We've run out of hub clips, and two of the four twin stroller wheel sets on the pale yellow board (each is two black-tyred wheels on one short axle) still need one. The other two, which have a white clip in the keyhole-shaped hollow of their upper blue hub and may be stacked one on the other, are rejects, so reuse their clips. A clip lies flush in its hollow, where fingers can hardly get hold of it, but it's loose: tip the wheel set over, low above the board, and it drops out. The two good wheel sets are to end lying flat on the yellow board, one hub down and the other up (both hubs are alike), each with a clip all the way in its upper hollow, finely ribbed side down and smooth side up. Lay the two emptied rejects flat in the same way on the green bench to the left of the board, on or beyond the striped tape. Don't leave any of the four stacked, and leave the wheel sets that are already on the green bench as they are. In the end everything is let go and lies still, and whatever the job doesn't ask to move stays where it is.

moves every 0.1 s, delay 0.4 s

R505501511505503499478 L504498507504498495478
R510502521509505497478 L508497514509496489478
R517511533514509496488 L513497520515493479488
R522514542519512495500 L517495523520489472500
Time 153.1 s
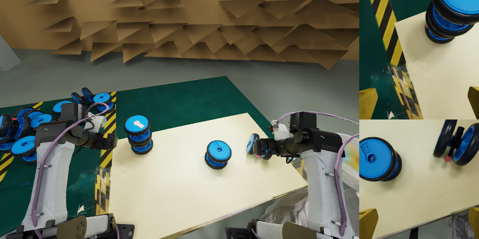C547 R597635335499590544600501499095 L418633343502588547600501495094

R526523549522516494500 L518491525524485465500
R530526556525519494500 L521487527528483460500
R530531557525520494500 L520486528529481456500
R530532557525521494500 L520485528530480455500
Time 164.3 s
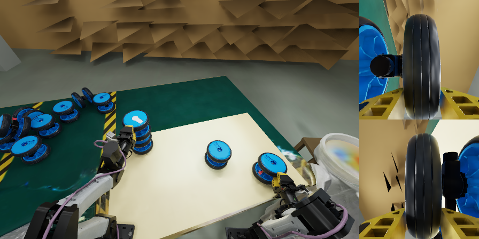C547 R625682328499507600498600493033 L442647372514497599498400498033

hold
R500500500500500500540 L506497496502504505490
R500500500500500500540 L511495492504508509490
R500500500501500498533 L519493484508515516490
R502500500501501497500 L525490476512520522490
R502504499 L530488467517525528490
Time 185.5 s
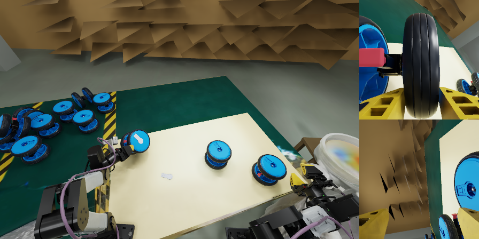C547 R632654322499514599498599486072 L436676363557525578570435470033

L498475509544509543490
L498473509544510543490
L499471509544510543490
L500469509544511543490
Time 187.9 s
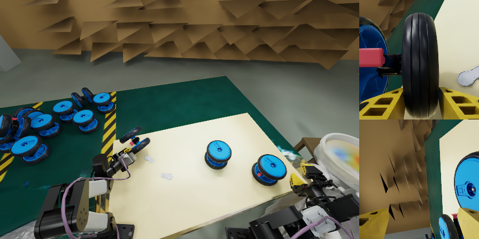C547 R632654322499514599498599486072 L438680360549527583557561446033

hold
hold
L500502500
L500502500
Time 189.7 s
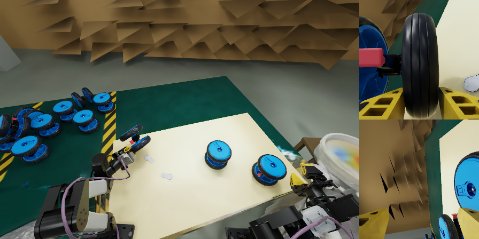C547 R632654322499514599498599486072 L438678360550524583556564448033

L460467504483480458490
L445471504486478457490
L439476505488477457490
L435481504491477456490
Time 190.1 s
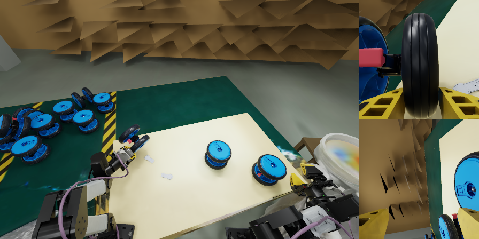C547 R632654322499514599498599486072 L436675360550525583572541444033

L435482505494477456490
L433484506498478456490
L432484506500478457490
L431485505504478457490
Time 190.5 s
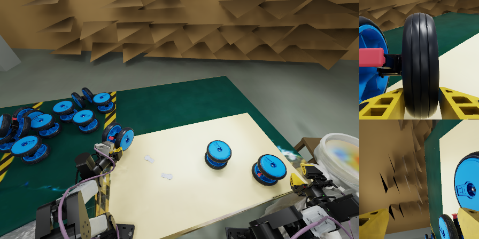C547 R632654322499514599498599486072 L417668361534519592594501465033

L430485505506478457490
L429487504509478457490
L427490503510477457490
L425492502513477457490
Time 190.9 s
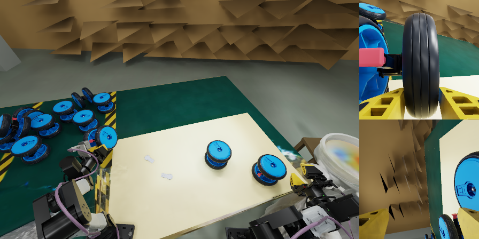C547 R632654322499514599498599486072 L395668361515514598590457493033

L424494501515477457490
L424498501518478458490
L425500499520479459490
L435506499519482466490
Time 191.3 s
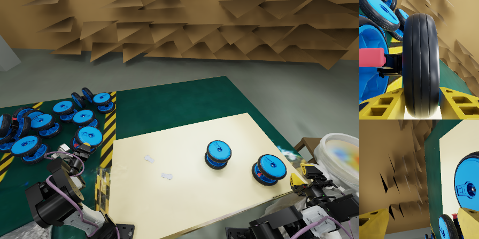C547 R632654322499514599498599486072 L374670361496508600562422508033

L445511497517485473490
L464516497513489483490
L478520497509493490490
L489517497506495495490
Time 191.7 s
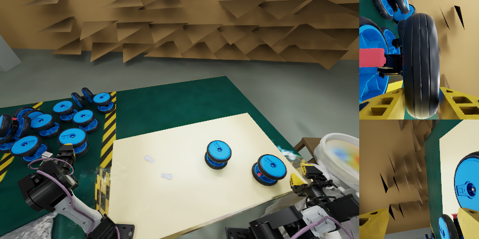C547 R632654322499514599498599486072 L352675362476502597522403507033

L492514497504497499490
L493507497503497500490
L493508497501497500490
L494507496501497499490
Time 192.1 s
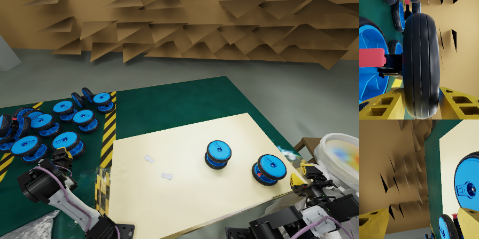C547 R632654322499514599498599486072 L343684362467500594501400500033

L494507496500497499490
L494506496500497499490
L494506496500497499490
L494506496500497499490
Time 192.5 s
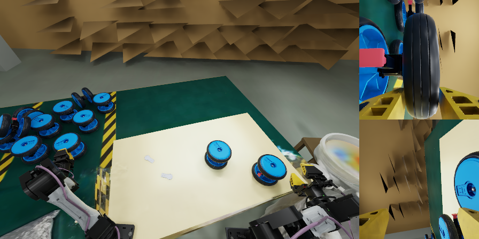C547 R632654322499514599498599486072 L342686362467498594501400498033

L494506496500497498490
L494506496500497498490
L495506497499497498490
L495506497499497499490
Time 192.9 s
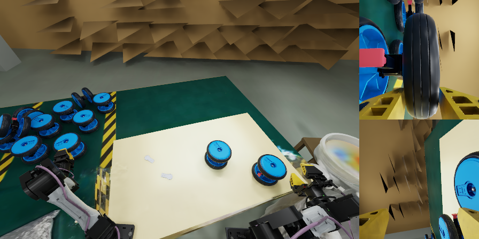C547 R632654322499514599498599486072 L342687362467498594501400498033

L495506498499497499490
L496506498499497499490
L496506498498498499490
L497506498498498499490
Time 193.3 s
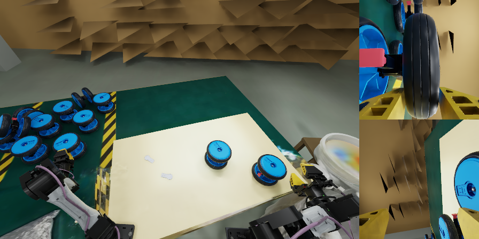C547 R632654322499514599498599486072 L342687362467497594501400497033

L497506498
L497506499
L497506499
L497505499
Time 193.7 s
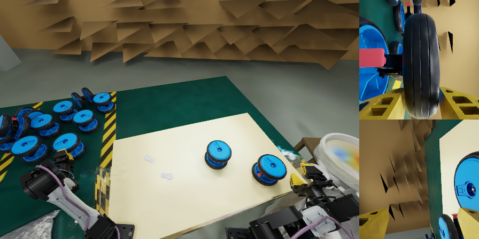C547 R632654322499514599498599486072 L342687362466496594501400496033

L497505499
L498505499
L498505499
L498505499498499498540
L498505499498499499540
L500505499499500498533
L510503503500505498500
L514501506501507498500
L514499506501507498500
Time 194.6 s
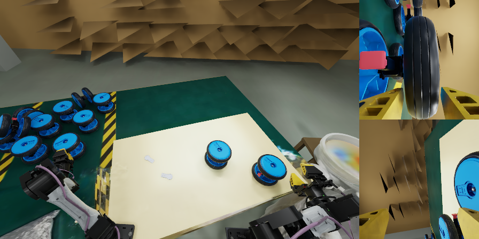C547 R632654322499514599498599486072 L340687361463497593502400497054

L512499505501506498500
L510500503501505498500
L507500502501503499500
L505500501
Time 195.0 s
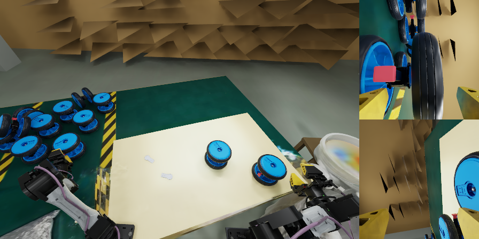C547 R632654322499514599498599486072 L337688360459498591502400499071

L503499501
L502500500500500500500
hold
L501501497499500500500
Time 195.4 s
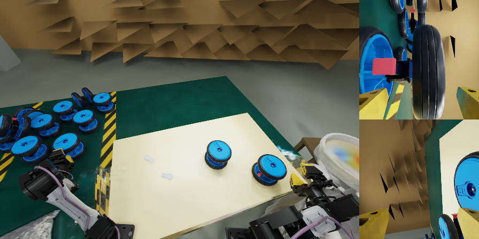C547 R632654322499514599498599486072 L339688360463499593500400498071

L502501495498500500500
L505503487496500499500
L507503481494500498500
L514503476490501499500
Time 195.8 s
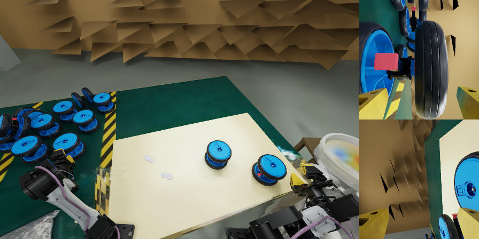C547 R632654322499514599498599486072 L340689360464499593499400499071

L516500472486500500500
L530505475479502502500
L543513480472504503500
L560520487464508505500
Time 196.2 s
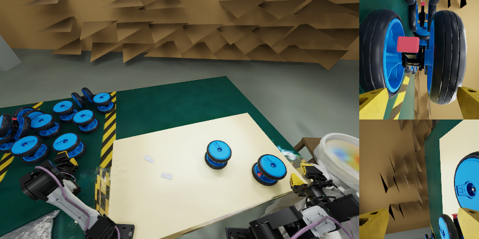C547 R632654322499514599498599486072 L345693357466506594493400504071

L571526493458511507500
L575526495455512509500
L573527491453511511500
L570528486452510512500
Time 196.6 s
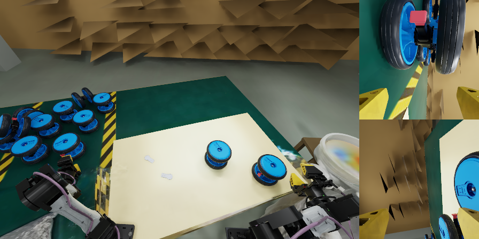C547 R632654322499514599498599486072 L356693350469523592494403522071

L566525484453509513500
L562517486455508515500
L559512486456508516500
L558509485456508516500
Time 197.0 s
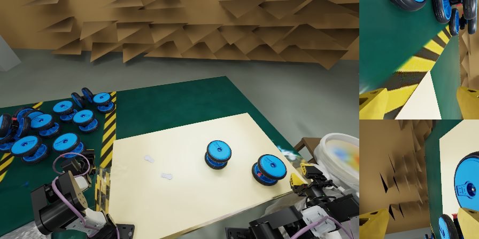C547 R632654322499514599498599486072 L383693355482551584511416553071

L556510485456507516500
L556512484456507517500
L556509483457507517500
L549505486463507516500
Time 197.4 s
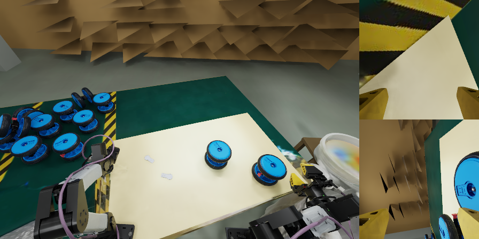C547 R632654322499514599498599486072 L410695359490578562533444576071

L542501490468506514500
L527500494478503511500
L516498499485502509500
L501497494490500508500
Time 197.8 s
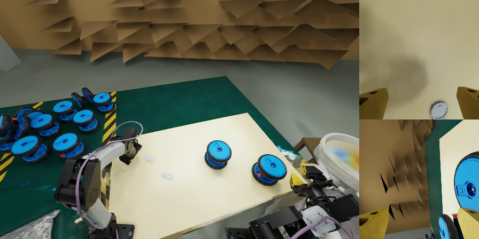C547 R632654322499514599498599486072 L436697365489594533551477583071

L492495490493499508500
L487496488494498507500
L488496489495499507500
L488495490496499507500
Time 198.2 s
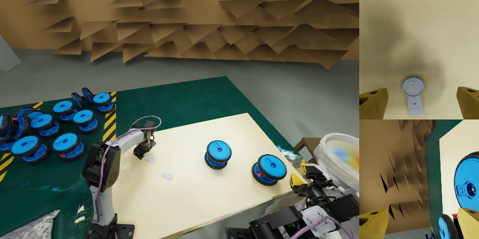C547 R632654322499514599498599486072 L451698370487597519558492581071

L489495491496499506500
L490495492496499506500
L493496495497500504500
L496498496
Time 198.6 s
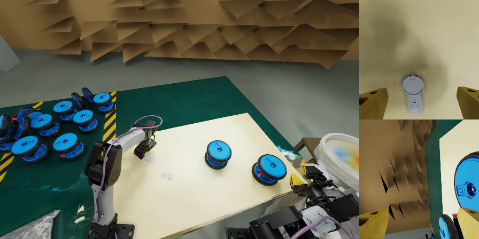C547 R632654322499514599498599486072 L450698369486598516558495581071

L498500497
L499501498
hold
hold
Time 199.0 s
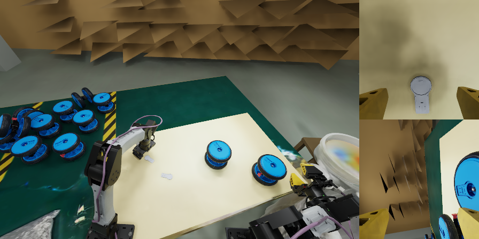C547 R632654322499514599498599486072 L448697368481597513558500582071

hold
L504506503503498498481
L509510506505497497481
L513520503505495497490
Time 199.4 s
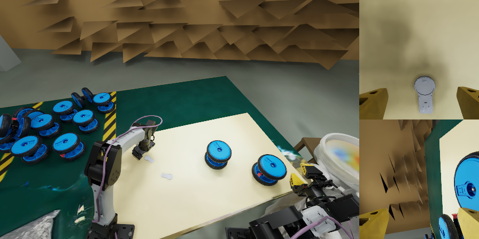C547 R632654322499514599498599486072 L448697367480597512558502582071

L516528499504495497500
L512530496502496498500
L507528497501497498500
L503521499501498498500
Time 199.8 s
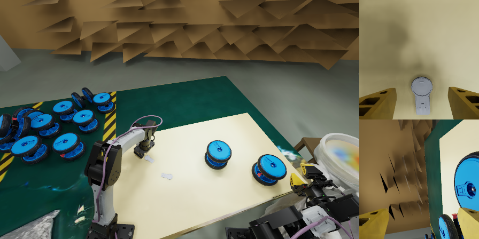C547 R632654322499514599498599486072 L449698368481597514557499582053

L502516500
L501513498500499499500
L500511496499499500500
L500509496
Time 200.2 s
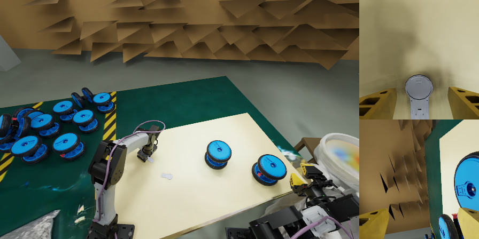C547 R632654322499514599498599486072 L452705366481597514555498584053

L500508496
L500507496
L500507496
L500507496
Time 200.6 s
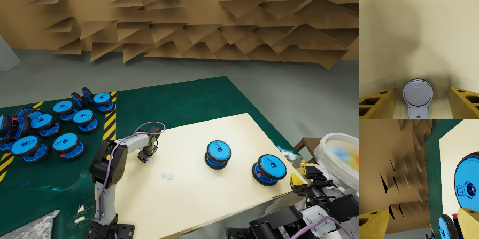C547 R632654322499514599498599486072 L452708366481597515554498584053

L500506496
L501505497
L501504498
L501504498
L501504497
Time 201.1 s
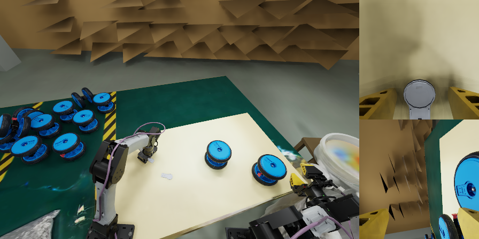C547 R632654322499514599498599486072 L452708366481597514554498584053

L500504497
R500500500500500500471 L500504497498499499475
R500500500500500500471 L500504496498499499475
R500500500500500500485 L501504498498500498486
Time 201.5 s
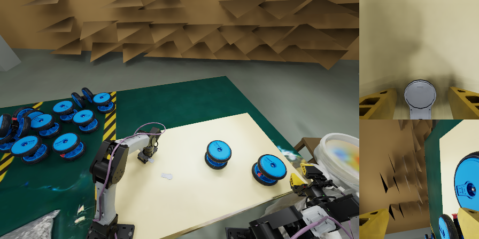C547 R632654322499514599498599486072 L452708366480597515554498584053

L502504498
L502504498
L502504498
L502504498498500498507
